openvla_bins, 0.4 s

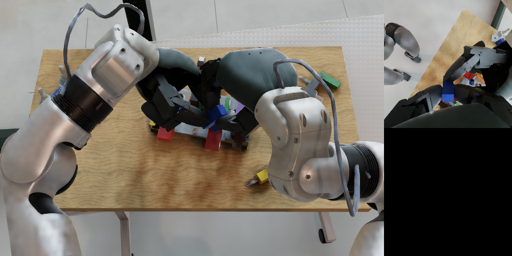R 32 -18 557, -47 46 75, -47 -85 23, 13, tips -25 69 122, -22 89 119, -53 37 50. L 22 -9 569, 62 70 -35, 58 -11 81, 14, tips 16 70 117, 19 92 115, 49 35 46. Camera 803, -3 -46 -89

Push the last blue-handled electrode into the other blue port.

128 127 128 129 128 128 0 128 128 128 128 128 128 128 128 128 117 118 134 133 126 129 94 130 122 130 129 132 129 128 128 128
